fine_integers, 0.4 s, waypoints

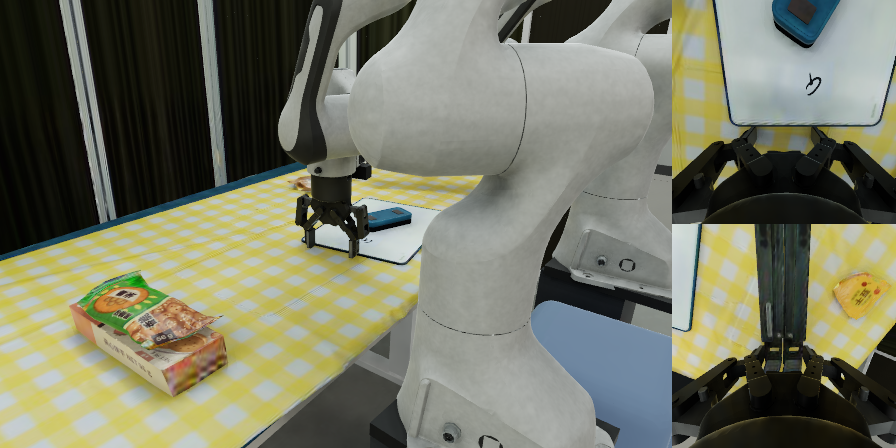R 424 -499 78, -1 1 -100, 53 -85 -1, 58. L 398 23 7, 0 0 -100, -97 -22 0, 85. Camera -184 667 412, 61 -69 -38, -75 -66 0
42395,-49935,7815,-30121,-8663,99,5757,39764,2340,703,24576,-19558,8,8495

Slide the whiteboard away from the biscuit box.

42393,-49933,7811,-30111,-8658,106,1729,40612,-763,707,24436,-19652,3,8499
